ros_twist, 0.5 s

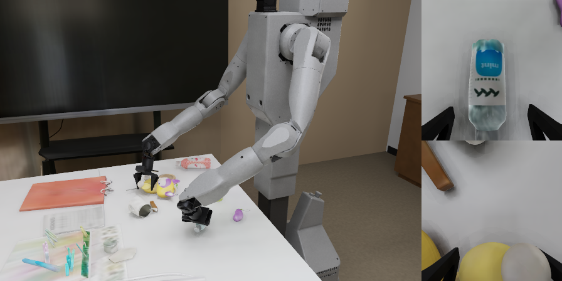R 636 -187 48, 26 40 -88, 83 -56 -1, 69. L 486 206 48, -44 -47 -77, -73 68 0, 71. Base. Camera 978 1535 929, -35 -87 -34, -93 38 0

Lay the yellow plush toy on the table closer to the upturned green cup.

right_twist: {linear: {x: -0.001, y: 0.000, z: -0.002}, angular: {x: 0.00, y: 0.01, z: 0.00}}
right_gripper: {position: 0.046}
left_twist: {linear: {x: 0.000, y: 0.000, z: 0.000}, angular: {x: 0.00, y: 0.00, z: 0.00}}
left_gripper: {position: 0.072}
cmd_vel: {linear: {x: 0.000, y: 0.000}, angular: {z: 0.000}}
